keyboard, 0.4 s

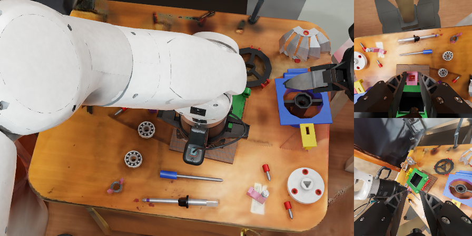R 189 696 346, -74 65 18, 66 66 36, 30. L 45 825 305, 0 100 0, -97 0 24, 24. Camera 924, 0 92 39, 100 0 0

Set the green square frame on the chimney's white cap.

R> a1 f11 s8 i5 q12 L> r4 s2 z18
